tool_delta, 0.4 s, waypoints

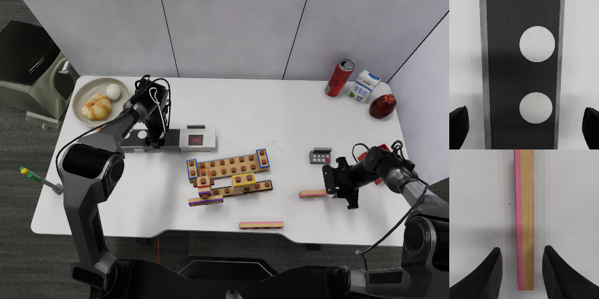R 312 799 234, -17 98 -1, -6 0 100, 29. L -223 789 422, -17 99 1, 0 -1 100, 89. Camera 859, -1 91 42, 100 1 0

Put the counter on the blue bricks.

R500500500500500500501 L502495501503502500501
